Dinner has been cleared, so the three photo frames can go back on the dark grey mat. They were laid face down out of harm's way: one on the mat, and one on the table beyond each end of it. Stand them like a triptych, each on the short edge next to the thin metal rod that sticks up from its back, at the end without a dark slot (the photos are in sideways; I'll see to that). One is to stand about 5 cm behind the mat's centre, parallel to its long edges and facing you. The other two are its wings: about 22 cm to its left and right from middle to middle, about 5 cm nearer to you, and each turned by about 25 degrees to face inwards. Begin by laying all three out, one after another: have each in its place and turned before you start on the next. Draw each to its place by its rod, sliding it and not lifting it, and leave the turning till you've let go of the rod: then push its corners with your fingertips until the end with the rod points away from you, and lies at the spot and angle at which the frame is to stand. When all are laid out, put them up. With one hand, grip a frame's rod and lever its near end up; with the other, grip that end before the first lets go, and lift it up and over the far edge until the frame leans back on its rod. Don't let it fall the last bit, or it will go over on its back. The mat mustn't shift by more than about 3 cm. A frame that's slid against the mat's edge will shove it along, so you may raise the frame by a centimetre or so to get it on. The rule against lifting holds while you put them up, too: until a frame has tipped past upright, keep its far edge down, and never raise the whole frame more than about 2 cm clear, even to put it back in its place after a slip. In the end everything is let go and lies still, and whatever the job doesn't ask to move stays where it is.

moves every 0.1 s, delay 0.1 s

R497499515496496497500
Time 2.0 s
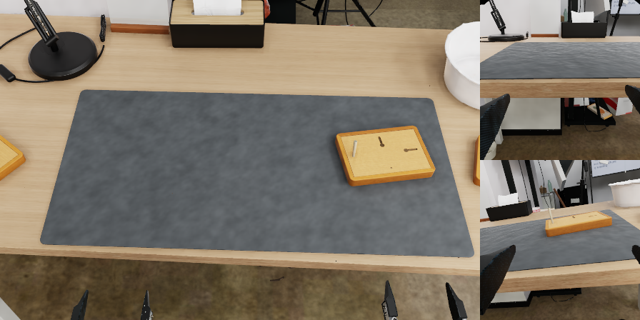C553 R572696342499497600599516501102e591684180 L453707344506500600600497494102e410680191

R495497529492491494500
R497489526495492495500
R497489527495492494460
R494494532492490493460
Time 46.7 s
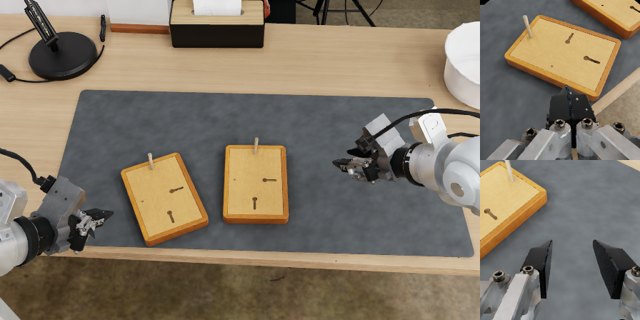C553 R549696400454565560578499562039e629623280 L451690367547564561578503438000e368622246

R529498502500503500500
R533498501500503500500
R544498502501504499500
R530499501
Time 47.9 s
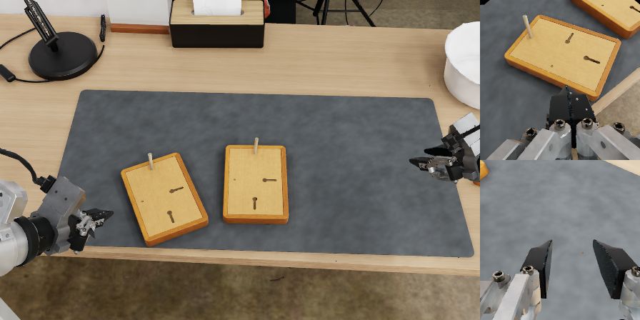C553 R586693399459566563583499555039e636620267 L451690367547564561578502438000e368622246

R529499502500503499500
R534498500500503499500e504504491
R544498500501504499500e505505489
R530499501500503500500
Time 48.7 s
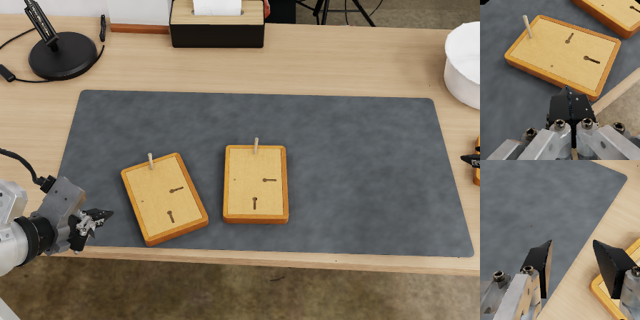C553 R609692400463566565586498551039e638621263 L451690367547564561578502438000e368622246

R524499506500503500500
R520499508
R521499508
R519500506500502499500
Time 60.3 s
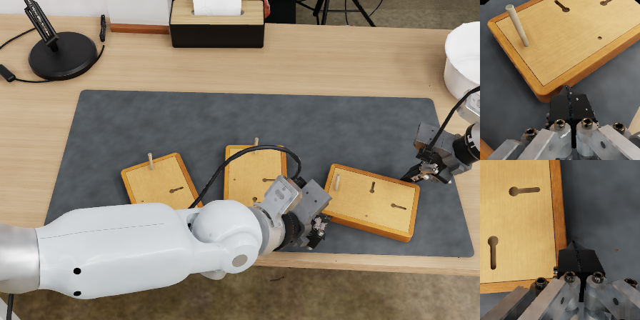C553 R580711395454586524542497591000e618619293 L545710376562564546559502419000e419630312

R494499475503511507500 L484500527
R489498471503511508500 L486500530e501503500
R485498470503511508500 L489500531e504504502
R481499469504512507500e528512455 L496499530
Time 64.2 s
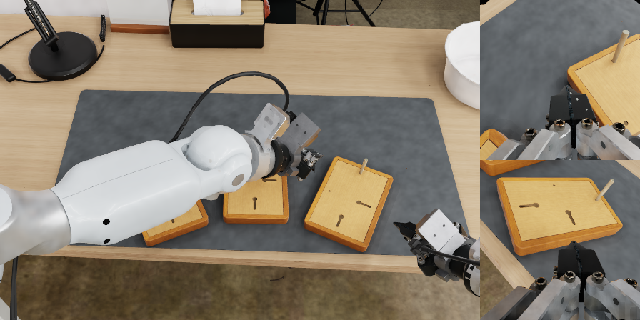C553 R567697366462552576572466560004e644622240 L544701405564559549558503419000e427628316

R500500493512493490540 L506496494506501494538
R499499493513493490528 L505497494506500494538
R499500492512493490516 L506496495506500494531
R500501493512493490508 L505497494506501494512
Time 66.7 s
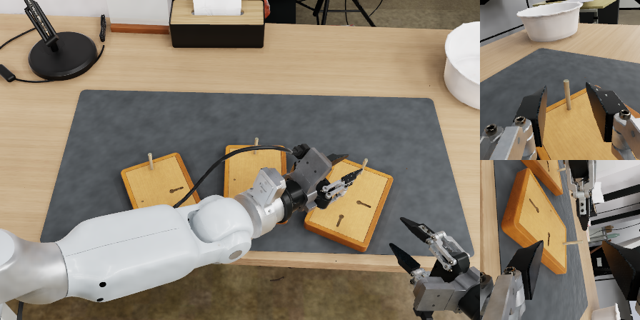C553 R566692359450520584517407532056e645622234 L557693395579521557556511418038e424643311

hold
hold
L509509508499500499500
L517516514498500498500
L515514510
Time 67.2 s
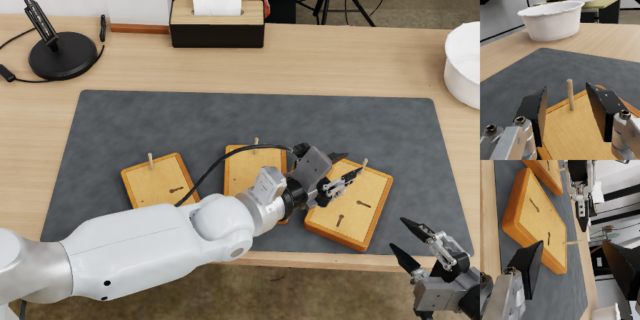C553 R566692359450520584517407532056e645622234 L559695397580521557556510418038e426644312

L510512510
L510511511
L513512508
L508508506
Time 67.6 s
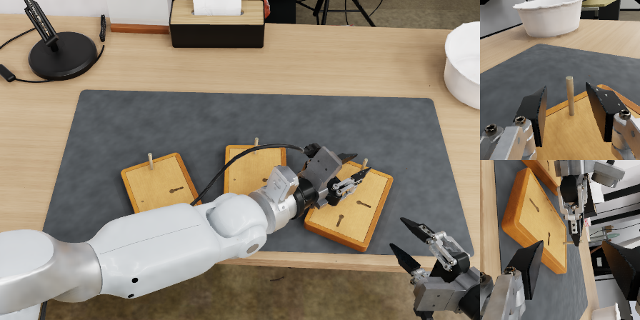C553 R566692359450520584517407532056e645622234 L564700401580521557556509418038e433648313

L504505504499500499492
L503503503499500499492e504507498
L503501501500500500464
L503501499500500500468
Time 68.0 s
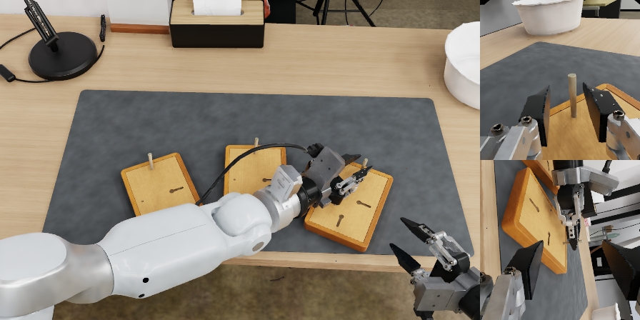C553 R566692359450520584517407532056e645622234 L565702403580521557557508418027e436650313

L502500499500500500480
L502500499
hold
hold
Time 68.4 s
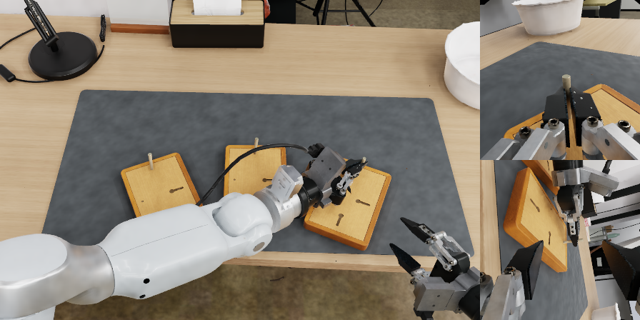C553 R566692359450520584517407532056e645622234 L565702403580520557557508418006e436649313

L502501500494500502496
L503502501488500505496
L503501503485501507496
L503501503485501507496
L504502504486501507496
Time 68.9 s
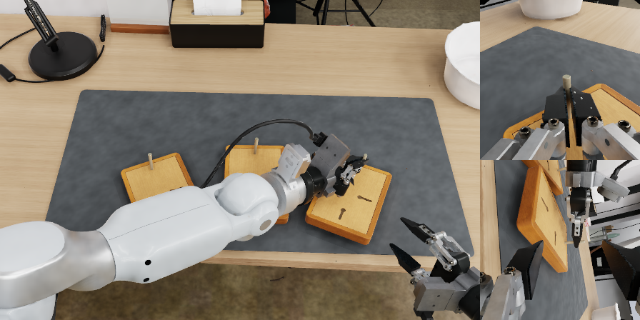C553 R566692359450520584517407532056e645622234 L566702404577535553557499418006e438645315

L504502504486500507496
L503502504485500507496e518491506
L503503504485501507496e521491506
L502502503491500503496
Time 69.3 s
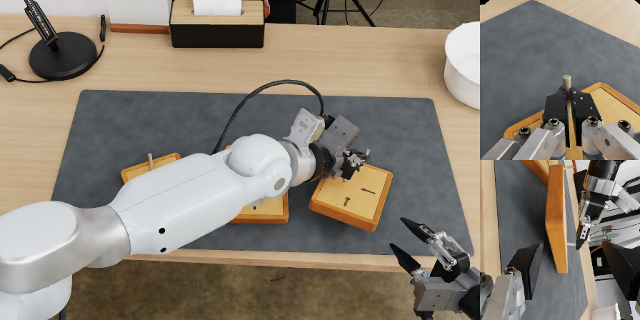C553 R566692359450520584517407532056e645622234 L567703405573553543557488419006e443640317

L501502501
L500502500
L500502500
L500502499
L500502499
L499502499
L499502499
L500502499
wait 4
R494507512500499501500
R488514524499498501500
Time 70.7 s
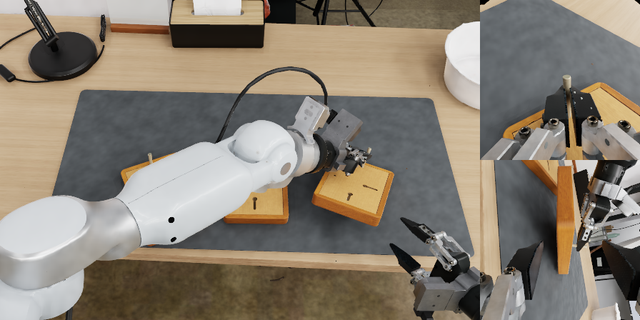C553 R566692359450520584517407532056e645622234 L568703406572556541557485420006e446639318

R490510519
R491506517500500500486
R487505522500501500486
R487502517500500500490
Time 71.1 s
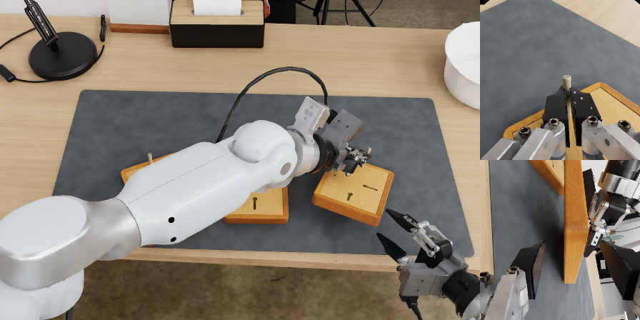C553 R563697367449521583517407533053e643625244 L568703406572556541557485420006e446639318

R494500509
R499500504501500500471
R499498503501500500471 Le500495501
R500498501500500501480 Le500495501
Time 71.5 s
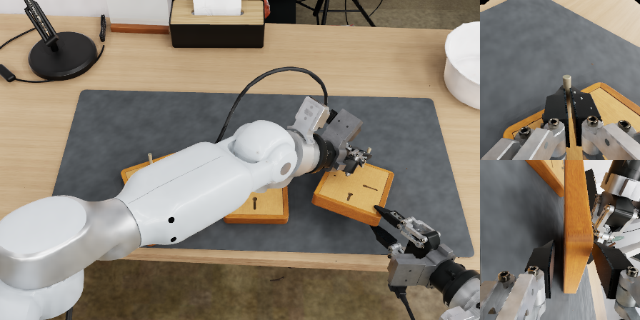C553 R560697371449520583517407533028e642627249 L568703406572556541557484420006e446639318

R499500500500500500494 L499502500
R499500500500500500494
R499500500500500500494
R499500500500500500504 L499501500500500501526
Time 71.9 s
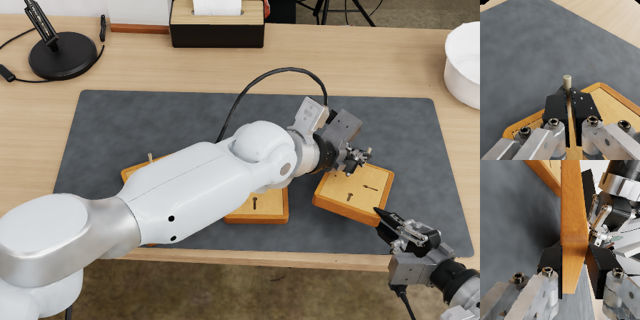C553 R560697371449520583517407533021e642627249 L568703406572556541557484420006e446638318

L499501500500500501526
L500499500501500500520
L502495501501500499505
L501496501
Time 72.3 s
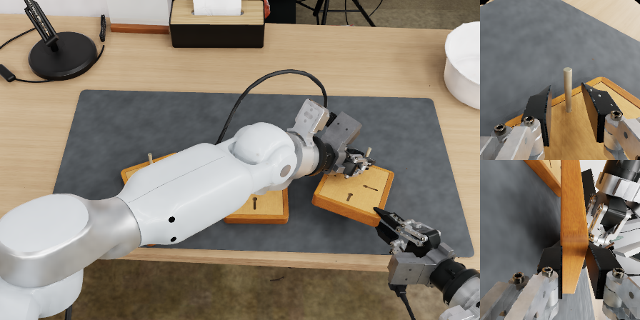C553 R560697371449520583517407533021e642627249 L567704405571557540557485420030e446638318

L500497502
L500497502
L490488496
L481479489
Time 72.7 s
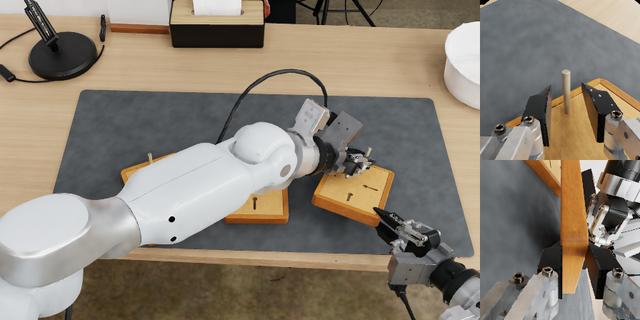C553 R560697371449520583517407533021e642627249 L567704405572557540557485419030e446638318

L484483491
L483487494
L475489495
L473490501
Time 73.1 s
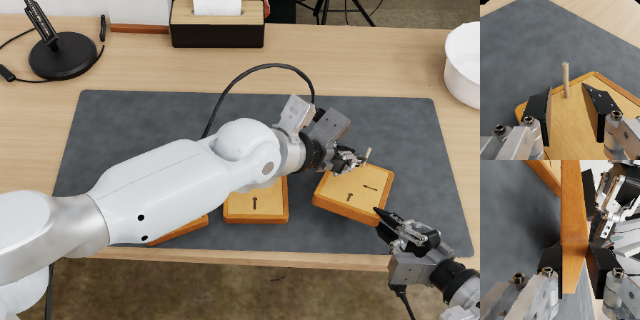C553 R560697371449520583517407533021e642627249 L559697402572557541557485419030e436634317

L474493503
L472495503
L466497508
R501495502496500502500 L466498508
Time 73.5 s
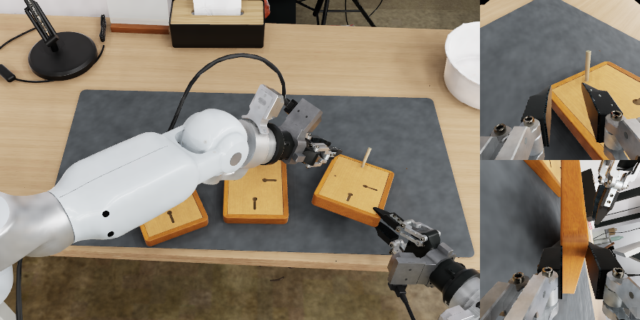C553 R559697371449520583517407533021e642627249 L547694405572556541557485419030e427632315

R502491505492500504500 L467498506
R503489506492500503500 L467498508e484489495
R505487507490500504500 L481500505e492490498
R506484509487500505500 L493500502
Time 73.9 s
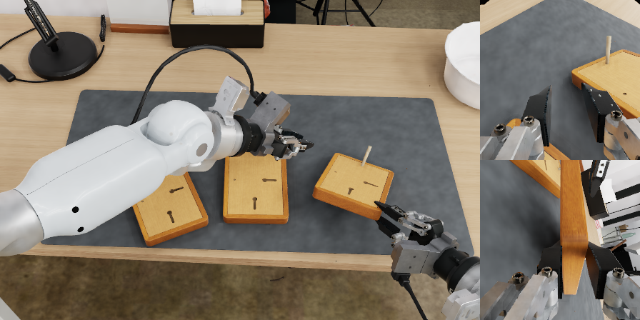C553 R560694373447526581522412543022e643625248 L535693408572556541557485419030e421629313

R507483512487500505490
R507482514486501506490
R508483516486501506490
R509484517486500506504
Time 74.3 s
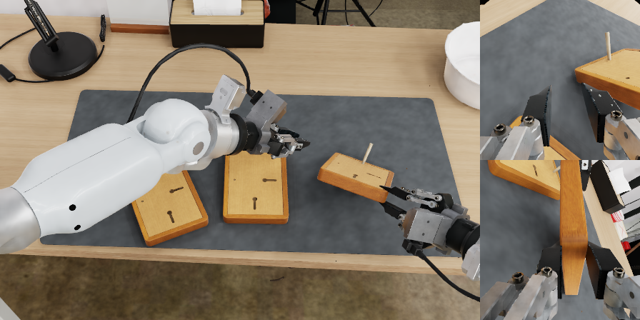C553 R561688377444537575531426560022e643623248 L535693408572556541557485419030e420628313

R510486518485501506500e497501511
R511486519484501506490e496502515 Le502493502
R512488520485501507490 Le502492502
R512490521485501507490
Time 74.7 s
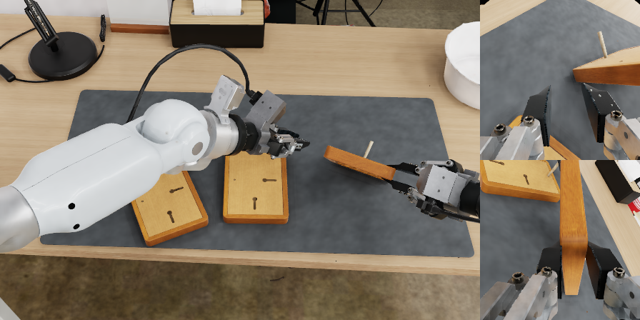C553 R563683382441545566537442573022e642622252 L534693408572556541558485420030e420627313

R513492522484502506504 L502500499
R514494523484502506500 L502500499
R514496522484502506490
R515498522484502506490
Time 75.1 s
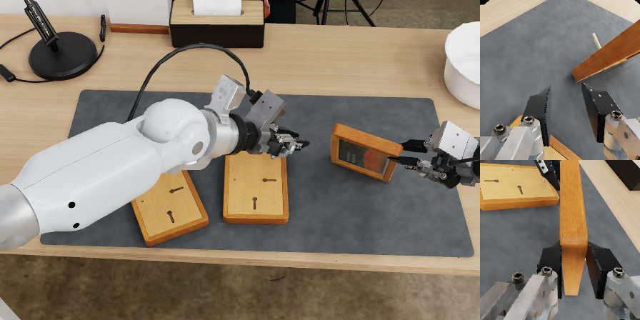C553 R567678390435553554543468584022e638621264 L534693408572557541557485419030e420626314

R515499522485501506504
R515500521486501506500
R512502514491502503490 Le502494502
R512502512492502502490 Le502493502
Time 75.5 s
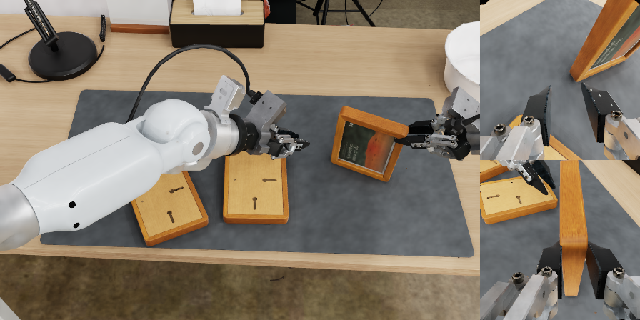C553 R570676397429556543545489588021e631621277 L534693408572556541557485420030e421626314

R511502511491501503504
R511502512492501503500
R510502509495502502500
R509502508496502501500
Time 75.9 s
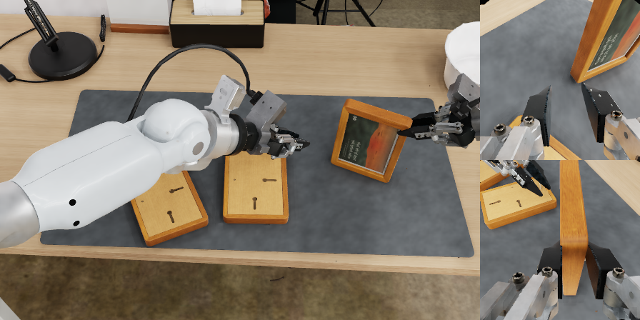C553 R572676400426556537546501589021e625621284 L534693408572557541557485419030e421624314

R509502507495501501500
R509502508494501502500
R509502508495502502500
R509502508495502502500
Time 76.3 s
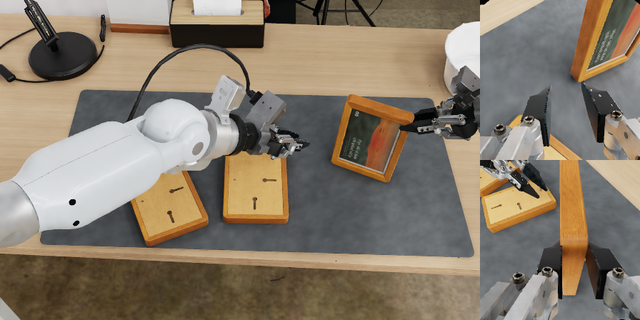C553 R573676403425556534546508589021e621622290 L534693408572557541557485419030e421624314

R508502505497501501500
R507502503
R506502501
R505502501
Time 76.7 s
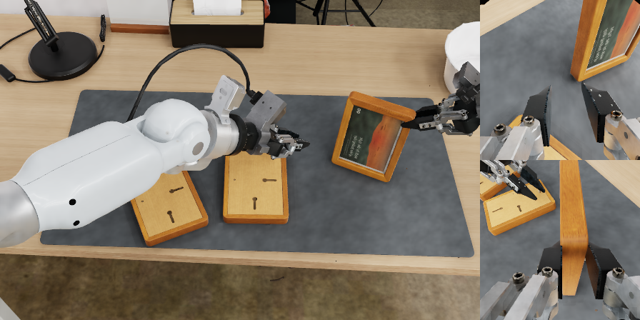C553 R574676404424556532546512588021e617623293 L534693408572557541557485419030e421624314

R505502501
R505502501
R504502501
R503502500
R502502500
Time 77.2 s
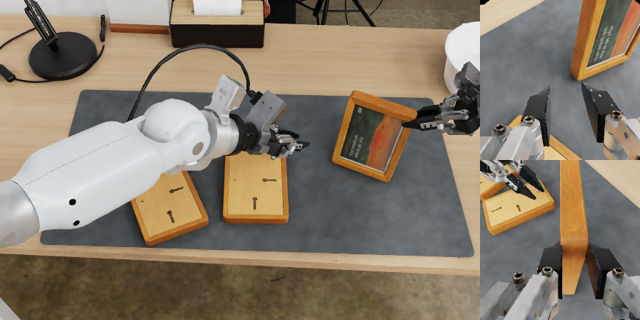C553 R574676404424556532546512588021e617623293 L534693408572557541557485419030e421624314

R502502500
hold
hold
R499503506497502500514
R498504512494504501510
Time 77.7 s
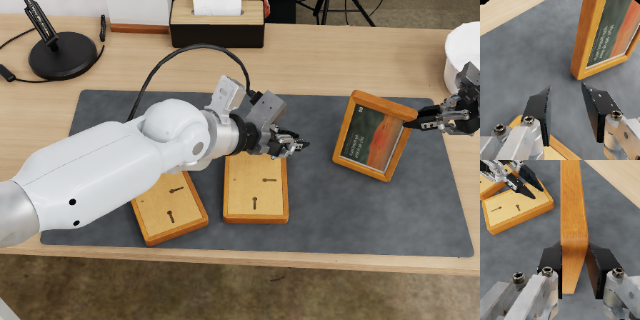C553 R575677405424557533547512587022e617623294 L534693408572557541557485419030e421624314

R497501514493507502517
R499497515494509501511
R500498513495509500513
R496496512496508501508
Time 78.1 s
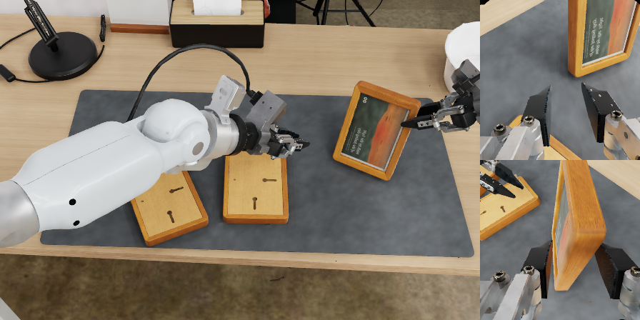C553 R577680410429561535557520580040e613624297 L534693408572557541557485419030e421624314

R494494506498504501500
R494494505499502501500
R495494507499503501500
R495495508498504501500
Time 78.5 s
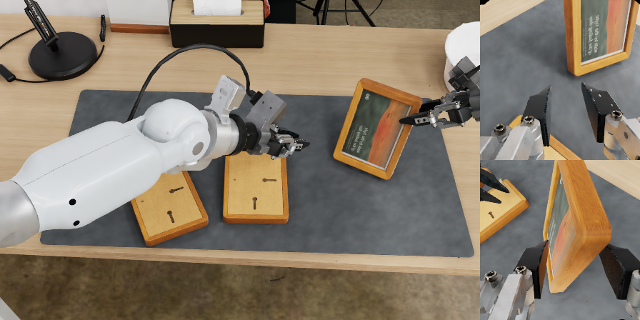C553 R578681413432563538563523574046e613623297 L534693408572557541557485419030e421624314

R495495507498504501505
R495495508499504500505
R495495508499504500500
R493493505
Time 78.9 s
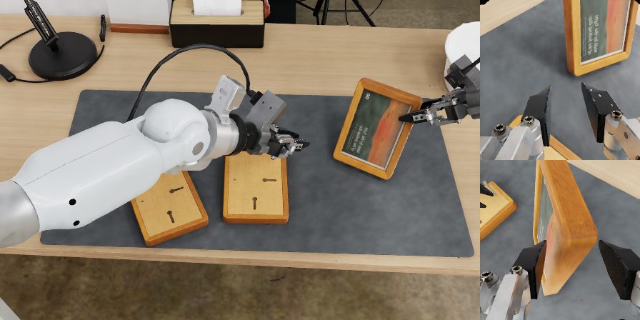C553 R579683415436566541568524569050e612623298 L534693408572557541557485419030e421624314

R492491502
R492491501
R493491501
R494491501
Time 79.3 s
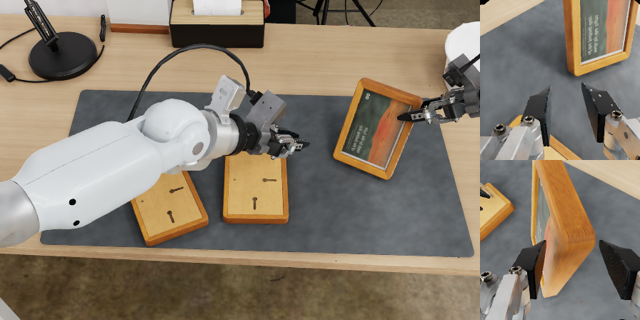C553 R579683416438566541570524567051e612623298 L534693408572557541557485419030e421624314

R494491501
R495494501
R496497500
R498498500
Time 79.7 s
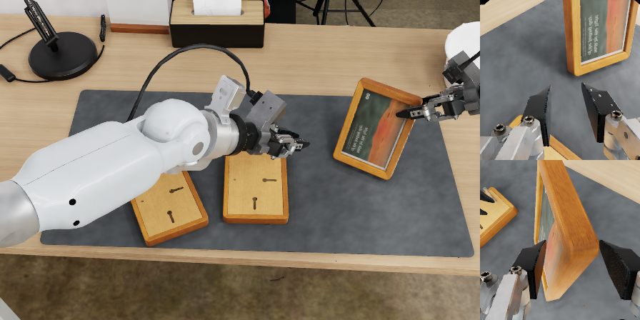C553 R577681417436565541569525568051e612623298 L534693408572557541557485419030e421624314

hold
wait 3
R508492496 L496500500501499501500
R516484491 L493500500502497501500
R524478488 L490500500503496501500
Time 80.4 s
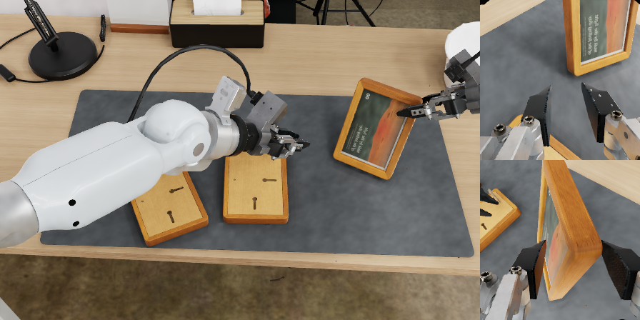C553 R577680416436565541569525568051e612622298 L534693408571557541558486420030e421624314

R523478485 L491500499502497500500
R521479486 L494501498501498500500
R508487484507496496500 L492501499502497501500
R495494481513493494500 L490500499503496501500
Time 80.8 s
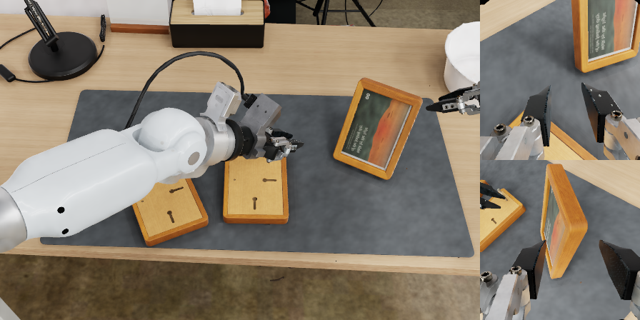C553 R588670410437565543569523568051e620618290 L531693408569556547562489422030e417624312

R479503478515491494500 L490500498503496500508
R470508481516491494500 L490501498502496500508
R467512481515491494505 L490501498502496501506
R469513481514491494505 L490500499503496501500
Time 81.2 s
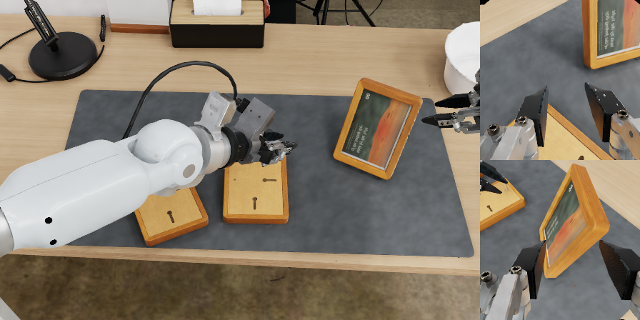C553 R582671404438560551564500577051e631618277 L527693408565554553566493425037e413624310

R470512482515491494500 L491500498503496501500
R471513483515492494500 L490501498503496501500
R471513482515492494500 L490501498503497501500
R471513482515492494500 L489501498502496501500
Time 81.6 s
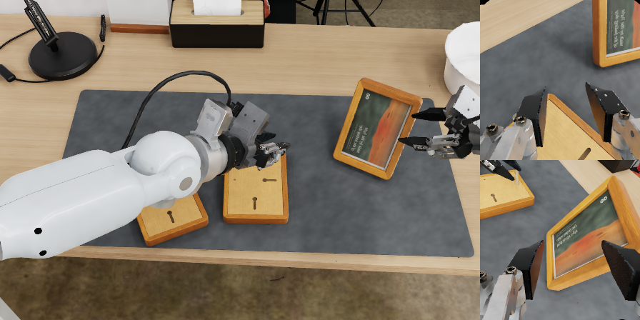C553 R572675399438554557554476581055e635621269 L524692408562552559570497429038e410625309

R473514482514492494500 L489501498502496501500
R473514482514492494500 L490501498503496500500
R473513483515492494500 L489502499503496501500
R473514482514492494500 L489503498502496501500
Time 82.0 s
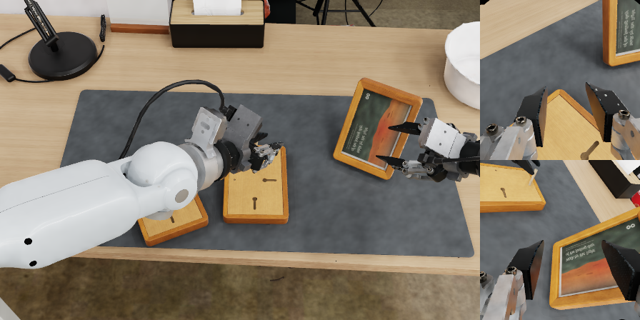C553 R562678394437547562542453578055e638623264 L520692408558550564574501433038e408625307

R474514482514492494500 L490501498502496501500e493507494
R474514482515492494500 L489502498503496501500e493508494
R474514482515492494500 L490501498503496501500
R473514482514492495500 L490501498502496501500
